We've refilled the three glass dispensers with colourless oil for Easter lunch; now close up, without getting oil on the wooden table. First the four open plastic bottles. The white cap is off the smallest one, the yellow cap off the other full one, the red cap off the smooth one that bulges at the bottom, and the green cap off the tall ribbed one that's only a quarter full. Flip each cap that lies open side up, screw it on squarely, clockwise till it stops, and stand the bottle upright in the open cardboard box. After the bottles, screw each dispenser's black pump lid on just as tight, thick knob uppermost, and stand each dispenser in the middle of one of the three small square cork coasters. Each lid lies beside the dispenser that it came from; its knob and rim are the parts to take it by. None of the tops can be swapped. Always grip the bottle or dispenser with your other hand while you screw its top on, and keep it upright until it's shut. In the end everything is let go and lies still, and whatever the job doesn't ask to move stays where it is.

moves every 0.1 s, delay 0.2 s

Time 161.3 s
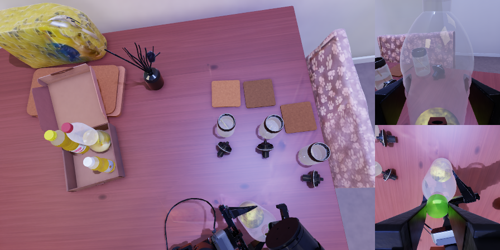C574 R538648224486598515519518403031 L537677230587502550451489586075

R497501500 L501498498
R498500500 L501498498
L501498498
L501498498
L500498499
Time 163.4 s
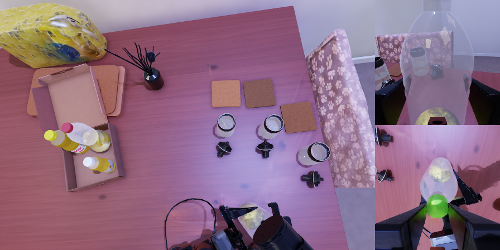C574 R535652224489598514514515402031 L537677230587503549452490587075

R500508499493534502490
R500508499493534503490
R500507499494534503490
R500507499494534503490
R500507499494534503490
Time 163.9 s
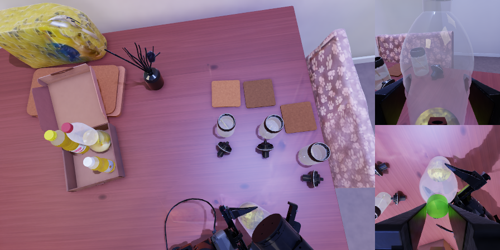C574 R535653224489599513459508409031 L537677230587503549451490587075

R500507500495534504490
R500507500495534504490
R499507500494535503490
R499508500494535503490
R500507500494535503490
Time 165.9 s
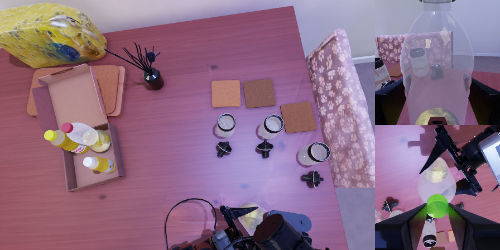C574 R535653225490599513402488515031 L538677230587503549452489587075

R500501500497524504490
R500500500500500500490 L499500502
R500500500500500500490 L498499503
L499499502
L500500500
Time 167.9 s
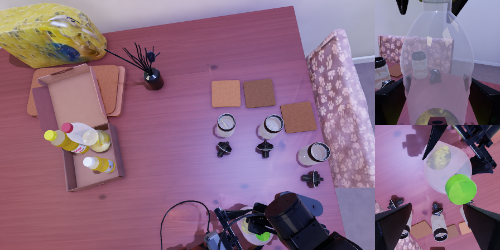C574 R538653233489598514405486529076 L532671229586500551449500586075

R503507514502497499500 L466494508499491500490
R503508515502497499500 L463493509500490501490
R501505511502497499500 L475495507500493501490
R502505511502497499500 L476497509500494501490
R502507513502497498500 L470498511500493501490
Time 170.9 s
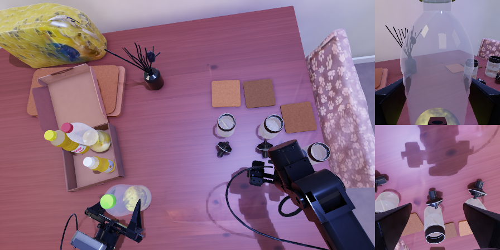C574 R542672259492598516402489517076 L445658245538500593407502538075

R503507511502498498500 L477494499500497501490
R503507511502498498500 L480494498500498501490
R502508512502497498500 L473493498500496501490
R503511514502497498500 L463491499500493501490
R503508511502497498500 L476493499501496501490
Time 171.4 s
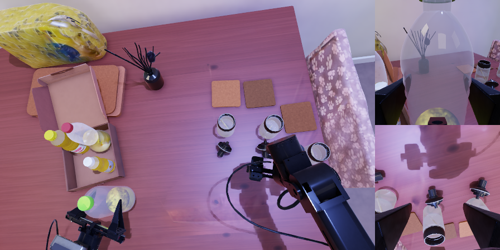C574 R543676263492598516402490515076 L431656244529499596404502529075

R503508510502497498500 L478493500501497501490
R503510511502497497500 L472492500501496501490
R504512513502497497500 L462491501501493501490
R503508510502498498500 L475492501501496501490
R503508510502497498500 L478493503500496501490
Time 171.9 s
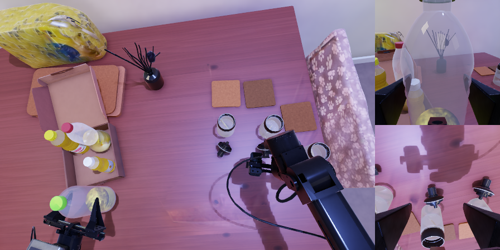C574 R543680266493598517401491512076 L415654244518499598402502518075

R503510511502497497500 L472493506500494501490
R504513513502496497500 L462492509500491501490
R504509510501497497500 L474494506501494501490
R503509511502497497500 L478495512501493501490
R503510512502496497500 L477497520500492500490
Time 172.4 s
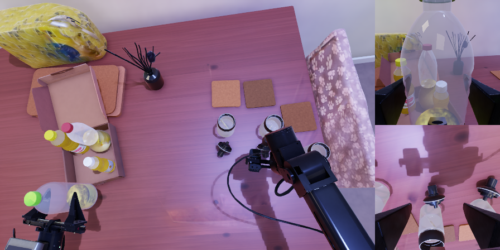C574 R544684270494598517401492508076 L399651247506500600400502506075

R503511514502496497500 L470497525500489500490
R504512514502496497500 L473500529501489501490
R503512515503495497500 L480503534501491501490
R503511514503495497500 L486503532501492501490
R503512514502495497500 L490513524501493501490
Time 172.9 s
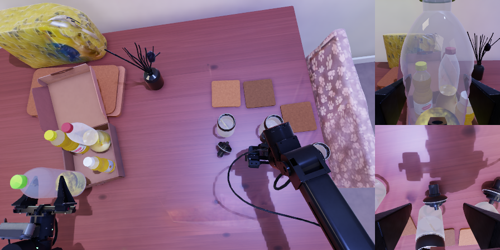C574 R545689274495598518400495503076 L389653259494500600400503494075

R503512514502496496500 L493524518501495501490
R503508512502497497500 L496521510501497501490
R502505511502497498500 L498520504
R502504510502497498500 L498519501
R502505509502497498500 L499523500
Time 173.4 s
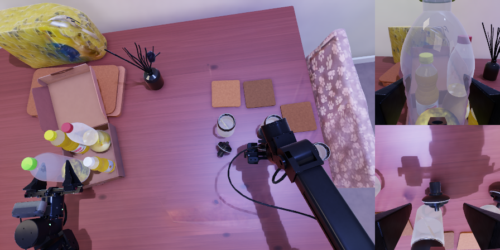C574 R545694277497598518400497499076 L387662266488501599401503488075

R502505508502498498500 L499518500
R502504508502498498500 L499512500
R502503507501498498500 L499511500
R502502507 L499510500
R502502506 L499509500
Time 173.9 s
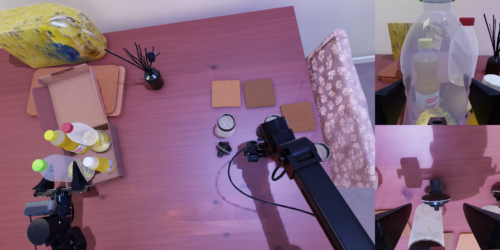C574 R545695279497598518400498497076 L387671266488499599401502488075

R502503504 L499508500
R502502504 L500509500
R502502504 L500506500
R503502504 L500506500
R503502505 L499506500
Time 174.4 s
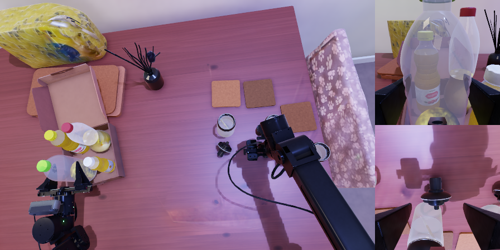C574 R545696280497598518400498496076 L387675266488499599401502488075

R502502504 L500505500
R501501503 L500503499
R501501503 L500502499
R501501503 L499502499
R501501502 L499502500
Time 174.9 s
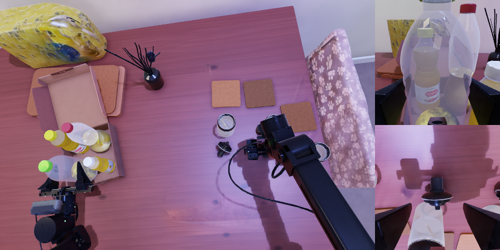C574 R545696281498598518400499496076 L387676266488499599401501488075

R500500501 L499503500
L500502500
hold
hold
hold
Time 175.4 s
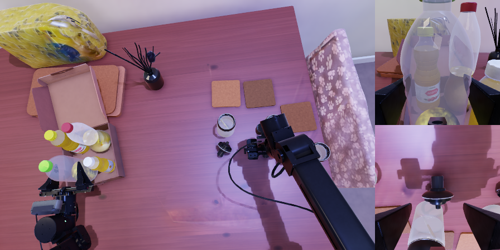C574 R546696281498598519400499495076 L387676266488499599401502488075

R500506502501499499500 L500500500499500500514
R500511503 L500500500499500500514
R499516504 L500501500500500500512
R499516503 L500508500497500498500
R499514503500499500500 L500509499497500497500
R500512502 L500506499498500498500
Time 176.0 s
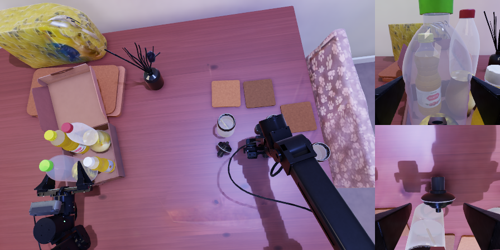C574 R546700283499598520400500495076 L387674266488497599401500488087

R500510501 L500503500
R500507500 L500502500
R500507501
R500509501
R500510501
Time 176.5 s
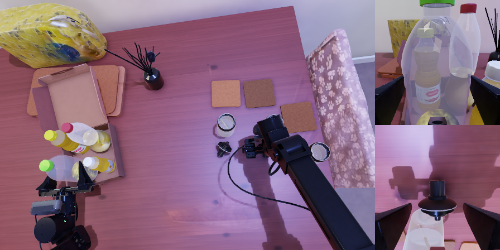C574 R545704284499598521400500494076 L387676266488499599401501488087

R501507500
R501503499
R501502499
hold
hold
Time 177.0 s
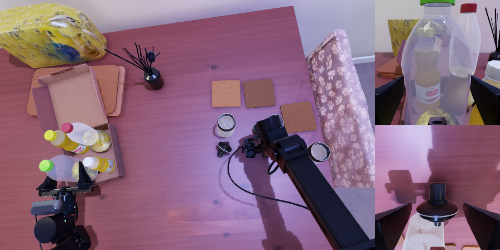C574 R545707284499598520400500494076 L387676266488499599401501488087

hold
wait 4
R499500500500499500460
R499500500500499500460
R499500500500500500460
R500500500500500500460
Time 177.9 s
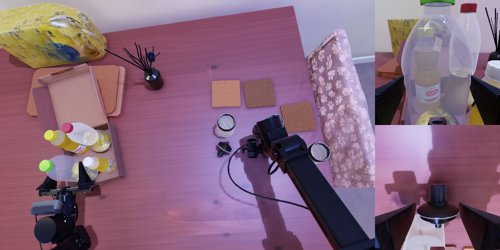C574 R545707284499598520400500493059 L387676266488499599401501488087

R500500500500500500460
R499500500500500500460
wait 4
R500497500 L501500493
R500494500 L501500487
R500488500 L503498475
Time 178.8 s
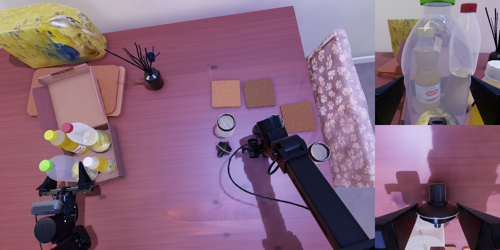C574 R545707284499598520400500493055 L387676266488499599401502488087

R500483499 L505497467
R500484499 L505497473
R495482496501502504490 L510492475501505499500
R491480493501504507490 L515489471501509498500
R491483494501504506490 L514492477500508498500
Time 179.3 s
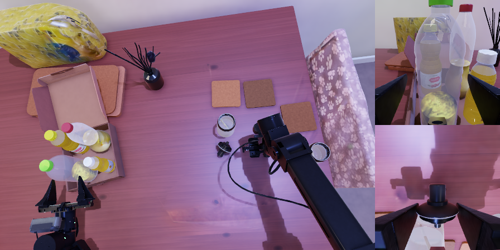C574 R545703284499598519400500494055 L388676252487499599401502487087

R487486490501506509490 L522492484499511495500
R482487486501509512490 L529488486499514494500
R482485489502508512490 L528490488499514494500
R481485491503508513490 L531493491498514493500
R481486489502509513490 L535492493498514492500
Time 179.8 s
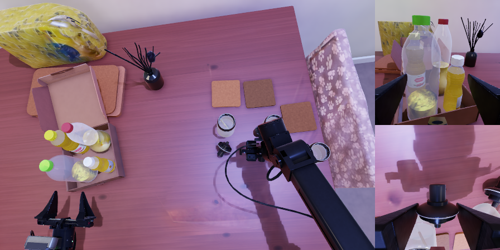C574 R539697279488597521401487502055 L397670244502498600400507502087

R481485489502509513490 L535491495498514493500
R480484490503509513490 L536494497497514493500
R480485489503509514490 L538495498497514493500
R481484490502509513490 L538494499498513494500
R480484490502509514490 L538496500498513494500
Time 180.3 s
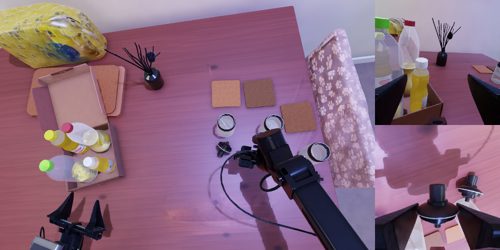C574 R531693273473593525406469514055 L413666242523499597404516523087

R480484489502510514490 L538497501497513494500
R480484490503509514490 L536496501497512494500
R480483490503509514490 L536498502497512494500
R479483490503510514490 L537498503497512495500
R481483491502509514490 L534497502498511495500
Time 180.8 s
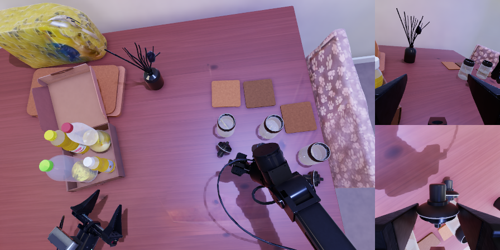C574 R522687267458585532417450526055 L434665242547500589415527545087

R480482491503509514490 L534498502498512495500
R480482489503510515490 L536498501498513495500
R482483490503509513490 L532497501499511496500
R482482492503510514490 L532497500499511497500
R481482491503511515490 L535498499498513496500
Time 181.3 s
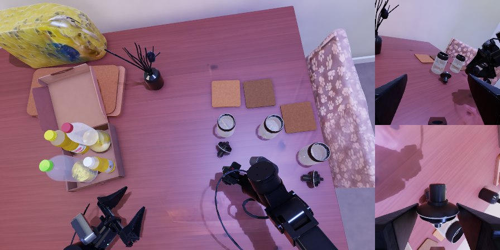C574 R513683261448576538432436535055 L450667243563501578427537558087

R482482492503510514490 L531499498499512496500
R483481492503510514490 L531498496499511496500
R483481492503510514490 L535497495499512496500
R483482491503509513490 L533498495498512497500
R483481492503510514490 L532498495498510497500
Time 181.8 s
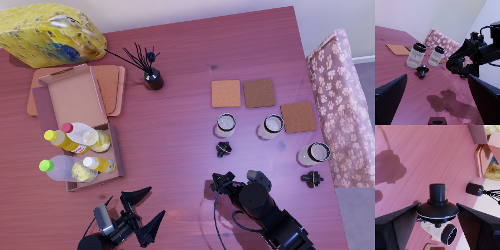C574 R505678255440565547451424542055 L466669242577502563443546568087

R484482492503510513490 L531498496498509497500
R486483494503509512490 L527497497499508497500
R489486496502506509490 L522495502501504498500
R492489498502504506490 L518495504501502499500
R493491497502503504490 L514496506
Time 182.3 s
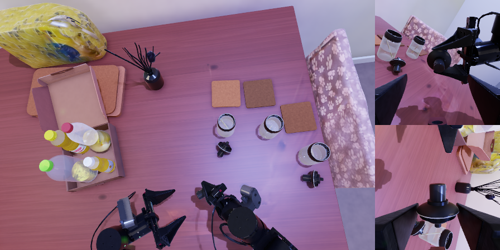C574 R497673250436553555469416545055 L481670240587502550457552574087

R496493499502503503490 L508497504
R498495500502502502490 L506497504
R498496501 L507496504
R497496500 L508496505
R497496499 L507496505
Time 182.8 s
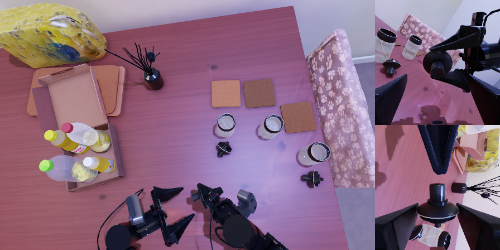C574 R494672248436550558474415545055 L486670241587502549457553574087

R497495500 L506496504
R497494501 L506496503
R497494501 L506496504
R498493501 L504496503
R499494502 L502496502
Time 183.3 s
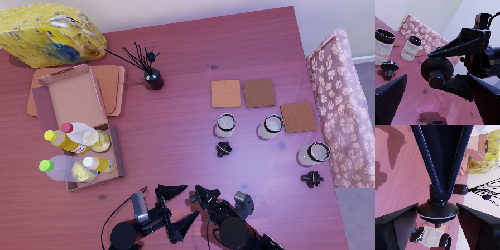C574 R493672247436551557473415545055 L489670243587502549457553574087

R500494503 L500496501
R500494502 L500496500
R500494502 L500496500
R500494502 L500497500
R500495502 L500498500
R500496501 L500498500
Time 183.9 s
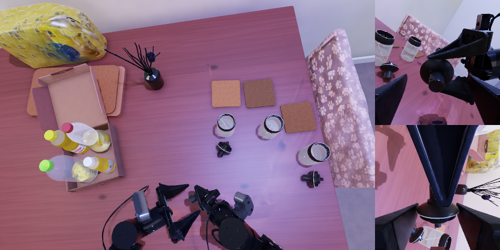C574 R492672247436550558473415545055 L490670243587502549457552574087

R500497501
R500498500
hold
hold
hold
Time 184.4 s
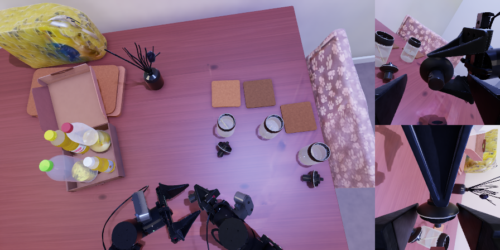C574 R492671247436549559474414544055 L490669243587501549458552574087

hold
L500500500500500499460
L500500500500500499460
L500500500500500500460
L500501500499501500460
L500502500499500500460
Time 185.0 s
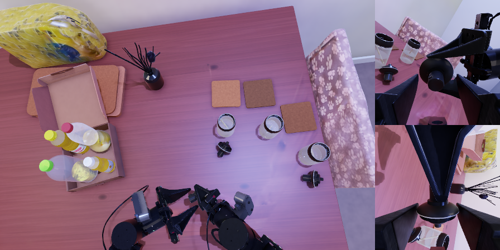C574 R492671247436549559475414544055 L490669244587500549458551575043

L501501500500500500473
L501501499500501500480
L501500499500501500480
L501500499500501500480
hold
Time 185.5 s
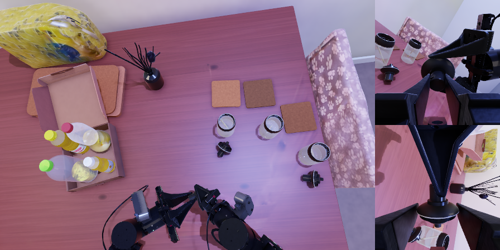C574 R492671247436549559475414544055 L489669244587500550457551574022

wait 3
R500500500499500500534
R500500500499500500534
R500500500500500500529
R500500500500500499509 L498499503
R503499499 L498499503
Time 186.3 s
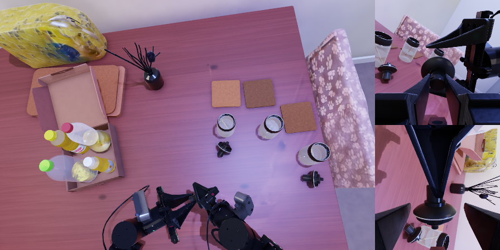C574 R492671247436549559475414544083 L490669243588501548459552575022

R506498497 L499499502
R513496494 L498500500
R518495492 L496500499
R520499496501500496500 L493499497
R519502499502500493500 L491499495
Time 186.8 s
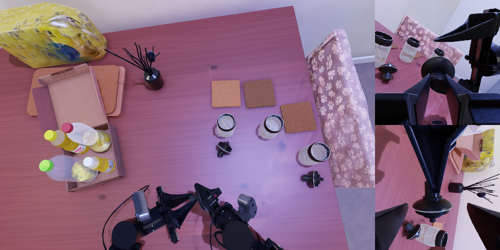C574 R495668246435548559476414544087 L490669243588501548458552575022

R519509505504501489500 L490500496497498502490
R519512510506502486500 L491501499494496503490
R521515514508503483500 L492503505489493506490
R521515515508503482500 L492505511485491508490
R521517515508503481500 L491505513483489509490
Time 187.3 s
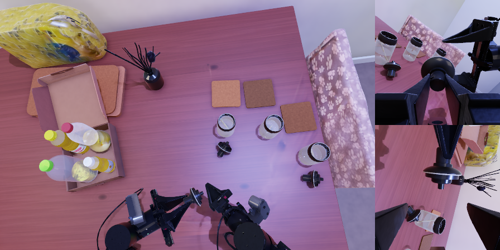C574 R503669248444552564465414538087 L486668243585506552454555570022

R521517515508503482500 L491508512481489509490
R521516516509503482500 L492508512481489509490
R521515516509503482500 L492507512481489509490
R520513516509503482500 L491506511482489509490
R521513516509503482500 L491505510482489509490
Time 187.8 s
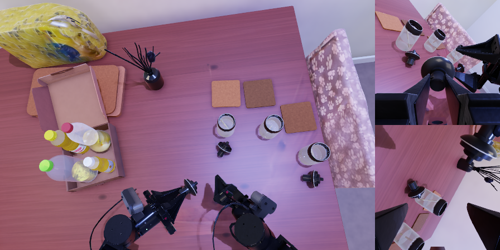C574 R512675255460555573445422529087 L482670249573532561436563544022

R521513516509503482500 L492504510482489509490
R521514516508503482500 L492504510482489509490
R520513516508503482500 L491505510482488509490
R521513516509503482500 L490505510482488509490
R521512516509503483500 L490504510482488509490
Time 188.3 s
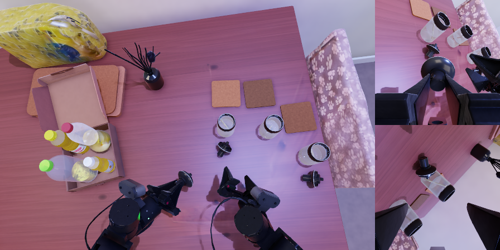C574 R519679262475553581429433522087 L479670254559555560424562518022

R521512516509503483500 L490504509483489509490
R520511516509503483500 L491504508483489509490
R520511515509503482500 L490504508482489509490
R520511515509503482500 L490504508482488509490
R520511515508503482500 L489504508482488509490
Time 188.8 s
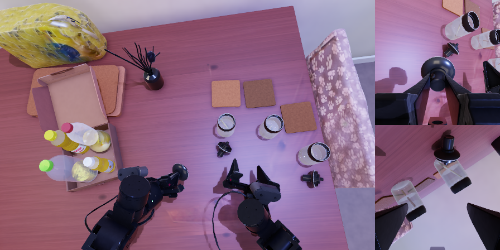C574 R528685269492544589414452517087 L475671259539578549415551486022

R520511515508503483500 L489504508482488510490
R520511515509503483500 L489503507482488510490
R520511515509503483500 L488504506482488510490
R520509515509503483500 L487504506482488510490
R519508513508502484500 L487504505483489510490
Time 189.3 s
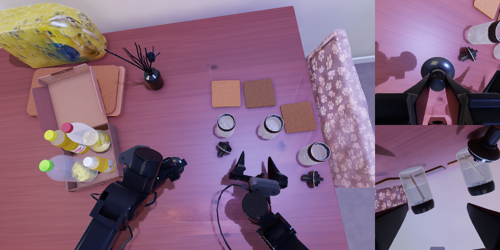C574 R536690276504534594406470515087 L472671264522592533414534462022

R517507511507502486500 L489503503484490509490
R513506509506502488500 L490503501487492507490
R511506506505502490500 L491503500489493506490
R509506505503502492500 L492503500490494506490
R509505504502501493500 L492502500491495506490
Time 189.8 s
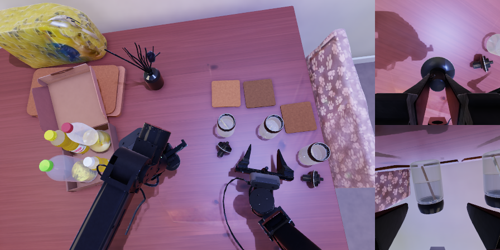C574 R542693282513520597402488515087 L469672268509599514418515445022

R508505504502501493500 L492503500492495506490
R506505503502501494500 L493502499493496505490
R505506502501501495500 L493503499493496505490
R506505503502501495500 L493502499493496504490
R505504502501501497500 L494503498495497504490
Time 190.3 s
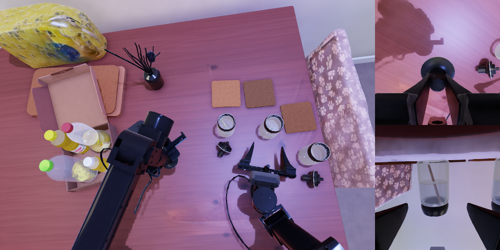C574 R545695284516514598401497516087 L468672269503600503421505438022

R503503500 L495502497497499503490
R502503499 L496502497498500503490
R502503499 L496502498
R502503499 L496502497
R502504499 L498502498
